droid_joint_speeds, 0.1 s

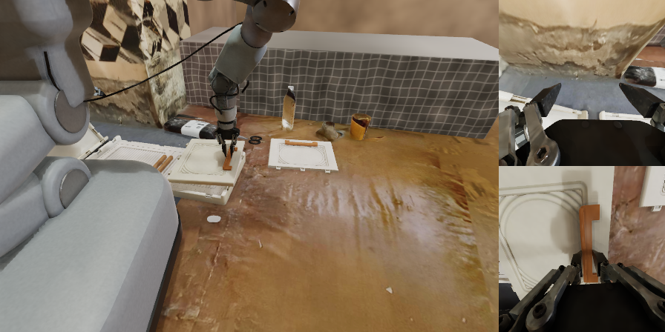R joints -49 17 -30 99 108 -37 35, 259 -407 105, 0 -1 -100, -10 -99 1, 20. L joints 69 -74 -24 -102 -13 37 0, 547 212 238, 81 -11 -57, -15 -99 -2, 101. Camera -598 -498 666, 81 1 -58, 1 -100 0

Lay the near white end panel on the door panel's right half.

[0.33, 0.30, -0.35, -0.09, 0.38, 0.28, 0.41, 1.00, 0.00, 0.00, 0.00, 0.00, 0.00, 0.00, 0.00, 0.00]
